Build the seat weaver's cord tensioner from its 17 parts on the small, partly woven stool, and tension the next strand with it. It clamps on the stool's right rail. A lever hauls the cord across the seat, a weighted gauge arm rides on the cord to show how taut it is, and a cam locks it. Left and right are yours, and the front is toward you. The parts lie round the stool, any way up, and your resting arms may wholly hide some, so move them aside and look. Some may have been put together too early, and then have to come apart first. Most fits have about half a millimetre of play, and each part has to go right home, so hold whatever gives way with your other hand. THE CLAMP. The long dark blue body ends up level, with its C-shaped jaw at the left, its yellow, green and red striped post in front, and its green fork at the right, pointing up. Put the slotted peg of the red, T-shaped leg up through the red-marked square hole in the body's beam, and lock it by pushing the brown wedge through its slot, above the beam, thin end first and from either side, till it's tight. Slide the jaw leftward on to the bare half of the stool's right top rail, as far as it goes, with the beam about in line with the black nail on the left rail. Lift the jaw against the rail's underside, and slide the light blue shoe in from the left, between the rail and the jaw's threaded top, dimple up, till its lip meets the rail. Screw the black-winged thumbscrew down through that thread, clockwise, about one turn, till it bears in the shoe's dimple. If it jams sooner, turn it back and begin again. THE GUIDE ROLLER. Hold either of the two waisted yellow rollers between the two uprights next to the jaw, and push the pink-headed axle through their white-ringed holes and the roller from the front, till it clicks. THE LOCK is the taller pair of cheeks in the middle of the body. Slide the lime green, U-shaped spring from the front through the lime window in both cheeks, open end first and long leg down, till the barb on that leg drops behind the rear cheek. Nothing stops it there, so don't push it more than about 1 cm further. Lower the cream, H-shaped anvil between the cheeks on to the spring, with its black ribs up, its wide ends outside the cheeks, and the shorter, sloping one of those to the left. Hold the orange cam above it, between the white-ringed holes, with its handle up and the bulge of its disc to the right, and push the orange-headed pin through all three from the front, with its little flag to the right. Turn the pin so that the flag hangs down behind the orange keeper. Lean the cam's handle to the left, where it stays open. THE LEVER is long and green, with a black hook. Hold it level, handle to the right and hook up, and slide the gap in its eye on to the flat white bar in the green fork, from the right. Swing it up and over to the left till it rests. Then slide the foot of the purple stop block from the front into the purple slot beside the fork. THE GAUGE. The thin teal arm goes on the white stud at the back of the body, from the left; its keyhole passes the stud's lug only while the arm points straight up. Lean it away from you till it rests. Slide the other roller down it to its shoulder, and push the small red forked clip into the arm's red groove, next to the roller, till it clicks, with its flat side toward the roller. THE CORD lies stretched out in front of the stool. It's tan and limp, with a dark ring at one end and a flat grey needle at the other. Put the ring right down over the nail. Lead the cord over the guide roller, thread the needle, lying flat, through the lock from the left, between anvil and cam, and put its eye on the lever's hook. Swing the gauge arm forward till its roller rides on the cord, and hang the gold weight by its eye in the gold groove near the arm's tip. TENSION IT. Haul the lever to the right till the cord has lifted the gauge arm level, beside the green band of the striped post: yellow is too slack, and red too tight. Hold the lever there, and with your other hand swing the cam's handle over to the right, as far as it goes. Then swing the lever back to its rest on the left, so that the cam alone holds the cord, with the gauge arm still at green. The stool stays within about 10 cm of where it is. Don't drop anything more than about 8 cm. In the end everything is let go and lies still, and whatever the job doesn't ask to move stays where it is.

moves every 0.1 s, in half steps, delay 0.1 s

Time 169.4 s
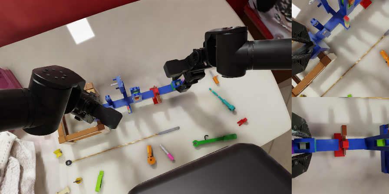C576 R529715317472596492470499595030e608603294 L454693283501600500439501421020e418557248

L489500500501590503500
L491500501501590503500
L493500502499590502500
L493498502499592502500
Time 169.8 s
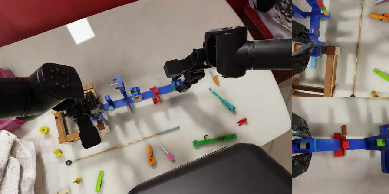C576 R529715317472596492470499595030e608603294 L453693283501600500403501477020e423554251

L493498502501592503500e516502513
L497498501499592502500e510506508
L504500501498590499500
L504502501500590500500
